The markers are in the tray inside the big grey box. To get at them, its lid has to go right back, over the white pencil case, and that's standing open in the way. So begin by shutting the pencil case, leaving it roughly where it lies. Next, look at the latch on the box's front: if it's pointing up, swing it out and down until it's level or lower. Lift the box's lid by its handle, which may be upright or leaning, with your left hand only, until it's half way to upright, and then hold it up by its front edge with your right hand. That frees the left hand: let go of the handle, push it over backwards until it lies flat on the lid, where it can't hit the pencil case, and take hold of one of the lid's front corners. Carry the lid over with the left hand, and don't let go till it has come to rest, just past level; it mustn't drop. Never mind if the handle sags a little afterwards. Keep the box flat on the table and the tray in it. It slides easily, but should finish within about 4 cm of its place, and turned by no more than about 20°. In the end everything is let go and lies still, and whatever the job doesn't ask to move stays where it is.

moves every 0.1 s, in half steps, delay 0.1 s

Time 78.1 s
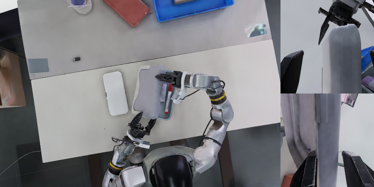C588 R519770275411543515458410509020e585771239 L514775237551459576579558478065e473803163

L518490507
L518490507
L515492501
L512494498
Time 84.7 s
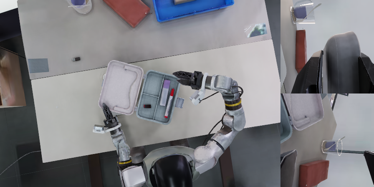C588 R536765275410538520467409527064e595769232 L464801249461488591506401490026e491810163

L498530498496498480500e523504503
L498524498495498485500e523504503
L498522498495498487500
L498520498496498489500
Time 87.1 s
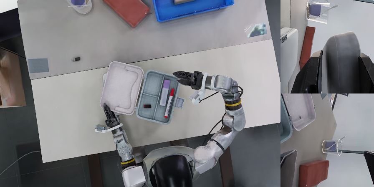C588 R536765275410538520467409527064e595769232 L465808249459499591487401493026e497811164

L496504499
L496506499
L496504499
L496506499
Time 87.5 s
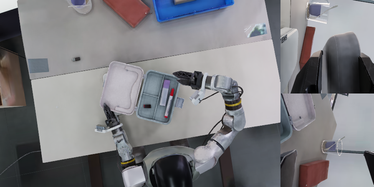C588 R536765275410538520467409527064e595769232 L465808249459499591487401493026e497811164

L496504499
L496504499
L496506499
L496504499
L496504499
L496506499
L496504499
L496506499
L496504499
L496504499498498500525
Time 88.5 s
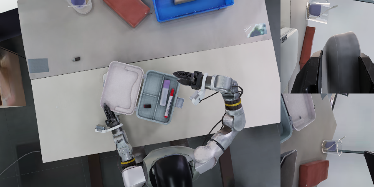C588 R536765275410538520467409527064e595769232 L465808249459499591487401493026e497811164

L496504499498498500525
L496504499498498500516
L496500499
hold
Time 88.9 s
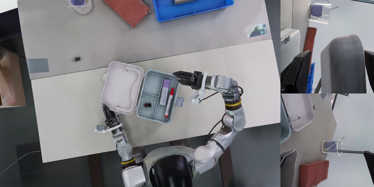C588 R536765275410538520467409527064e595769232 L464809249459500591487401494050e497811164

hold
hold
L486498491
L470498482
L460494476
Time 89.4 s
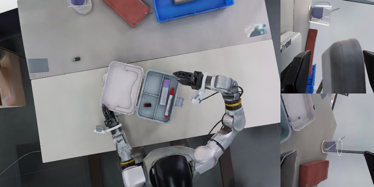C588 R536765275410538520467409527064e595769232 L463809248458501591488401495050e497810163

L458490476
L472490483e506500499
L459472480e502500502
L443458473
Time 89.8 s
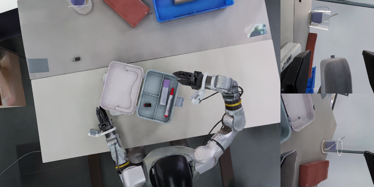C588 R536765275410538520467409527064e595769232 L457809244459501591488401495050e493809161

L453460479
L477476488e501502506
L495490495
L498494498
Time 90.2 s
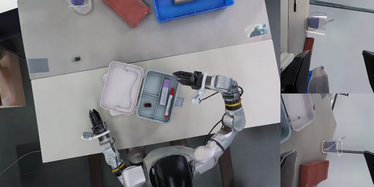C588 R536765275410538520467409527064e595769232 L450804241458501591487401495050e494810162

L498496498
hold
hold
hold
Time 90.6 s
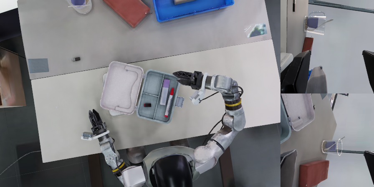C588 R536765275410538520467409527064e595769232 L450804241458501591488401495050e494810162

hold
hold
hold
hold
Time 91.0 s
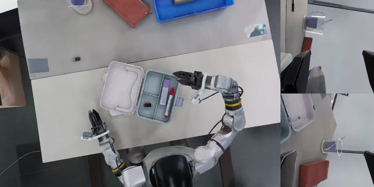C588 R536765275410538520467409527064e595769232 L450804241459500591487401494050e494810162

hold
hold
hold
hold
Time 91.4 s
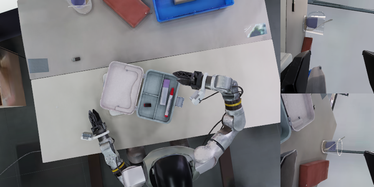C588 R536765275410538520467409527064e595769232 L450804241459500591487401494050e494810162

hold
hold
hold
hold
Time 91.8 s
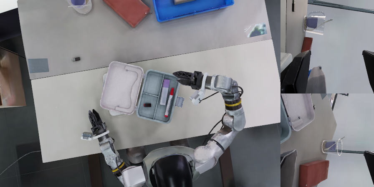C588 R536765275410538520467409527064e595769232 L450804241459500591487401494050e494810162

hold
hold
hold
hold
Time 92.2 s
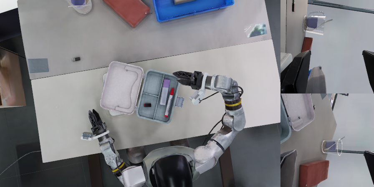C588 R536765275410538520467409527064e595769232 L450804241459500591487401494050e494810162

done
